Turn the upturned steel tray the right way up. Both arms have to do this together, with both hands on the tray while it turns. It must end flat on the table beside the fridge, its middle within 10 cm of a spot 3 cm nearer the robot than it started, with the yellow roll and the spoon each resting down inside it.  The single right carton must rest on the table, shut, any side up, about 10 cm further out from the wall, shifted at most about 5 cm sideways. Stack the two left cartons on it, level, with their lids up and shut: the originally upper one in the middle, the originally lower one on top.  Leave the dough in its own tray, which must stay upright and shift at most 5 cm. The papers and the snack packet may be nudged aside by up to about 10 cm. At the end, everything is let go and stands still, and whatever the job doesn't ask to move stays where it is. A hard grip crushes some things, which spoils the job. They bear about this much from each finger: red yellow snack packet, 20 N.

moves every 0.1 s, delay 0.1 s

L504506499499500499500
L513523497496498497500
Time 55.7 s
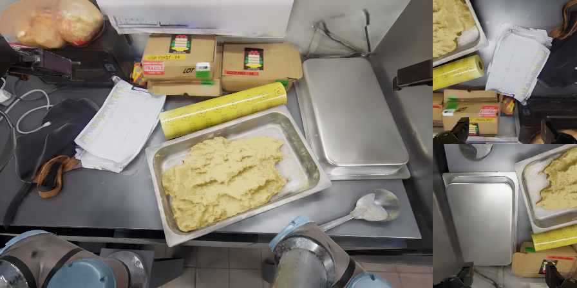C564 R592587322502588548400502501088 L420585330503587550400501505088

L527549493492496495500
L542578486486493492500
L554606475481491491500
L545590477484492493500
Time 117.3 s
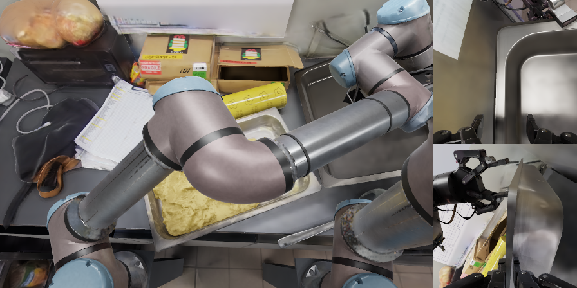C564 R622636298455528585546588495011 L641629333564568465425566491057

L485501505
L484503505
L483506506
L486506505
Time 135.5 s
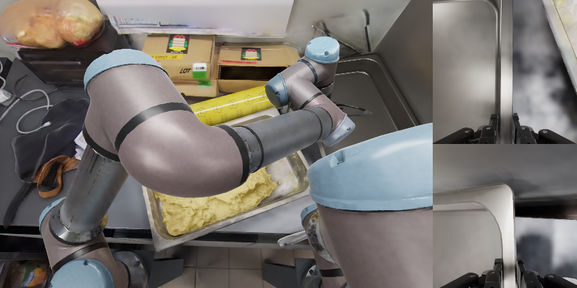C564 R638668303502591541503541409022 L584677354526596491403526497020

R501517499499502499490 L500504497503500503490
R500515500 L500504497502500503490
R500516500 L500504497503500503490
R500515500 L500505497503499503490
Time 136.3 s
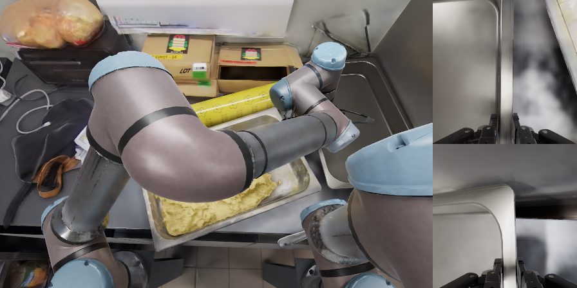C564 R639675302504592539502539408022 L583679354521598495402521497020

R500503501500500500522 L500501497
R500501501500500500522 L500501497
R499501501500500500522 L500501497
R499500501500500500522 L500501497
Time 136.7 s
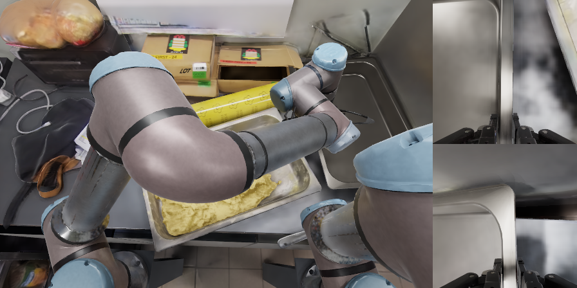C564 R639676302504592539502539408024 L583679353521598495402521496020

R500500501500500500518
hold
hold
hold
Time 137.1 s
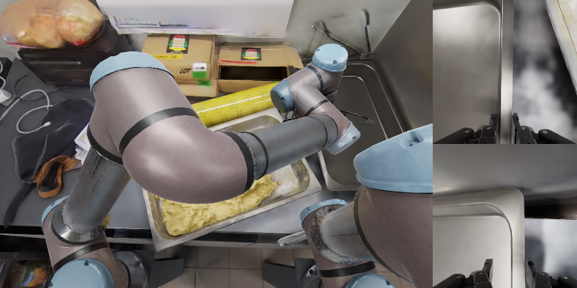C564 R639676302504592539502539408044 L583680353521598495402521497020

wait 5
R500497499 L501500501501500500490
R500494498 L501501501502500500490
R499491498 L501502501
R499491497 L500503500503500500490
R500493497 L500502500
R500493497 L500503500
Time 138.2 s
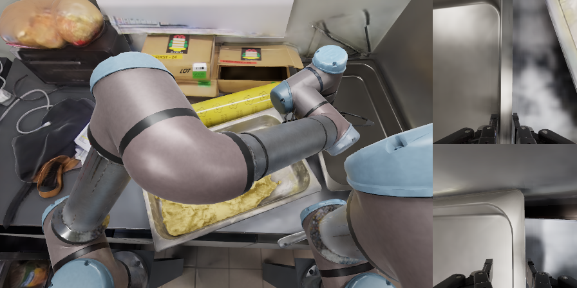C564 R638674302504592539502539408044 L583680353521598496402521497020

R500493497 L500503500
R500493497 L500503500502500500490
R500493497 L500503500
R500494497 L500503500
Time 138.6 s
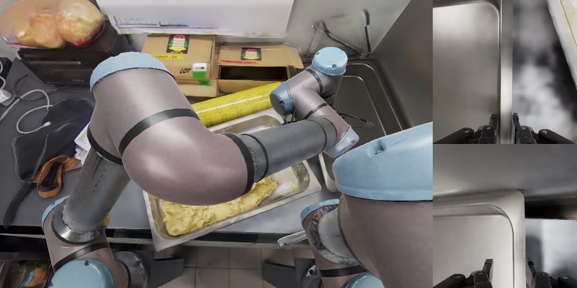C564 R638673302504592539502539408044 L584681353521598497402521497020

R500495498 L500503500502500500490
R500495498 L500503500
R500496498 L499503499
R500496498 L499503499
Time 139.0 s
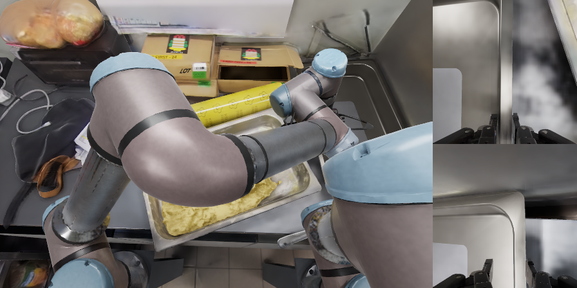C564 R638671301504592539502539408044 L584681353522598499402522497020

R500497498 L499504499
R500497498 L499504499
R500497498 L499504499
R500496498 L499504499501500501490
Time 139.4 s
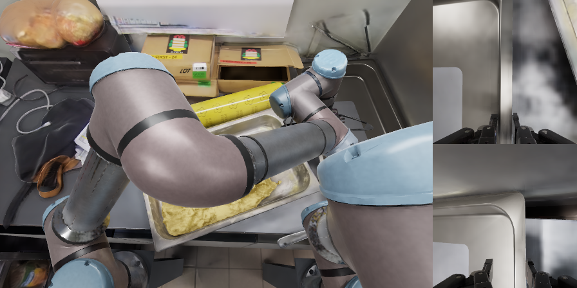C564 R638670301504592539502539408044 L584681353522598500402522497020

R500496498 L499504499
R500496498 L499505499
R500496498 L498505499
R500496498 L498505499
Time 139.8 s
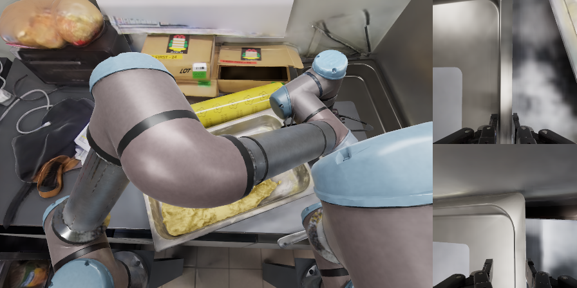C564 R638669301504592539502539408044 L584681353522598500402522498020

R500497498 L498505499
R500498498 L498505499500500501527
R500499498 L498505499500500501527
L498505499500500501527
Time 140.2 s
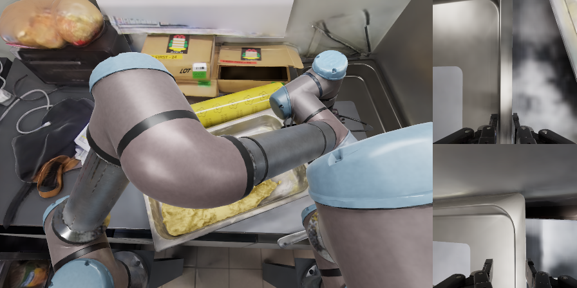C564 R638668301504592539502539408044 L584681353522598501402522498020

L498505499500500501527
L499504499500500501520
L499504500
L499503500
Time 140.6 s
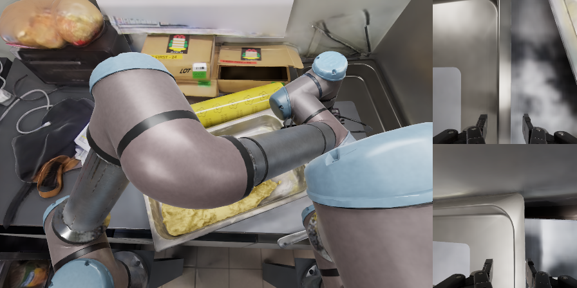C564 R638668300504592539502539408044 L584681353522598501402522498047

L499503500
hold
hold
hold
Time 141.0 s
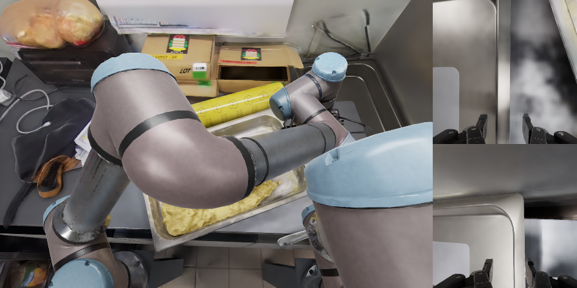C564 R638668300504592539502539408044 L583682353521598501402521498047

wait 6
R500495504 L499493500
R500490507 L497487500
R500490507 L497487500
R499488510500499499500 L496482500
R497487512 L494481501
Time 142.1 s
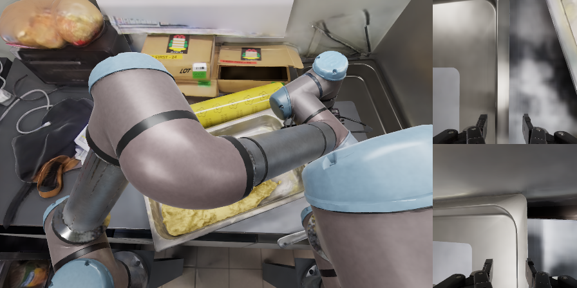C564 R638667302504592539502539408044 L583681352521598501402521498047

R497489511 L495484501
R494491513499497498500 L493483501
R492493515499495498500 L492482501
R489494517499494497500 L491479501
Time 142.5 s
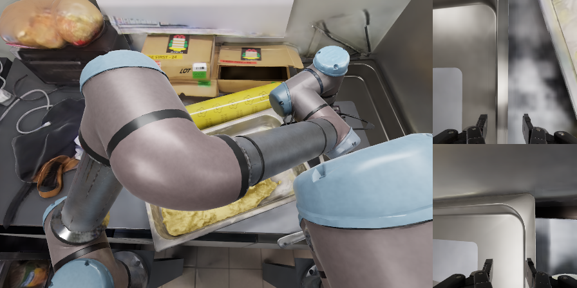C564 R637664304504592539503539408044 L582677352521598501402521498047

R488494518499493497500 L490478501
R487495519500492497500 L489477501
R487495519500492497500 L489476501
R490496516500493498500 L491481501
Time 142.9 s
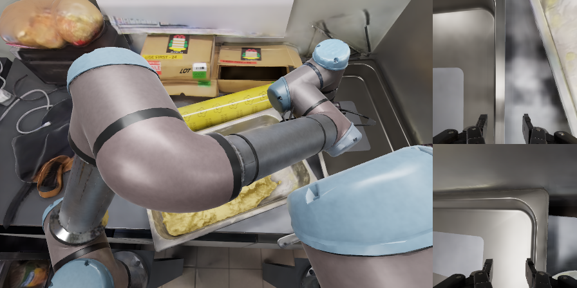C564 R634663308504592539510538408044 L580672353521598501402521498047

R489496516500493497494 L488483502502499500500
R489496516500493497494 L486485502
R488496517499492497494 L483486503503498501500
R487496519499492497490 L480486503503497501500
